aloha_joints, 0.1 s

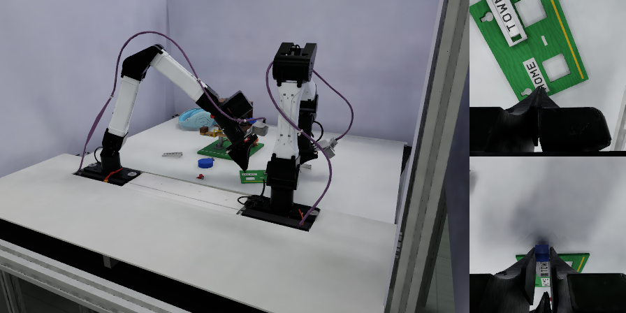R joints 6 97 54 -47 -1 67, 253 -243 15, -1 1 -100, -88 -48 0, 15. L joints -63 111 71 -13 14 17, 183 -116 35, 5 -62 -78, -100 -9 1, 0. Camera -878 -591 513, 84 41 -36, 44 -90 0
[-1.101, 1.932, 1.234, -0.227, 0.239, 0.300, 0.00, 0.101, 1.694, 0.947, -0.827, -0.010, 1.173, 0.16]

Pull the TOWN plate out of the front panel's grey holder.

[-1.100, 1.928, 1.240, -0.219, 0.240, 0.301, 0.00, 0.101, 1.694, 0.947, -0.827, -0.010, 1.173, 0.00]
